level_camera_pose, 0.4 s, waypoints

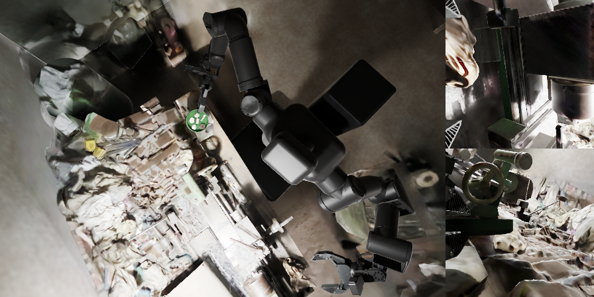R -120 1201 354, -22 17 -96, -30 92 23, 21. L 362 1062 -371, -77 58 -26, -33 -2 94, 108. Camera 1292, 0 99 13, 100 0 0
R470800338478517404470592523021 L591766157423558474467498594108

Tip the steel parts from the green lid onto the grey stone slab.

R467800340480519404468591525000
